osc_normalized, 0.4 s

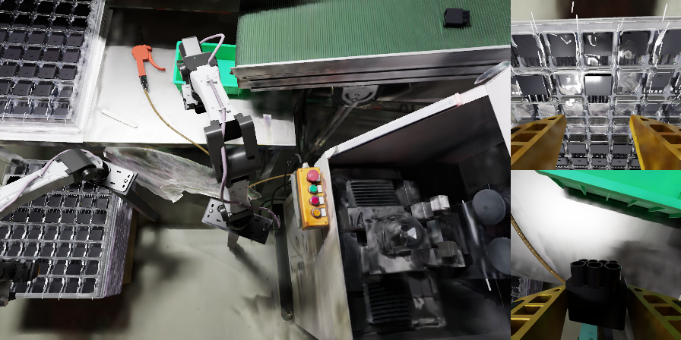R 286 -7 128, 18 12 -98, 54 -84 -1, 52. L -370 412 -219, 4 -1 -100, -29 96 -2, 62. Camera -161 -247 956, 34 2 -94, 32 -94 10

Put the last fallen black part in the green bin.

[0.278, 0.106, -0.016, 0.001, -0.005, -0.043, 0.76, 0.000, 0.000, 0.000, 0.000, 0.000, 0.000, -0.34]
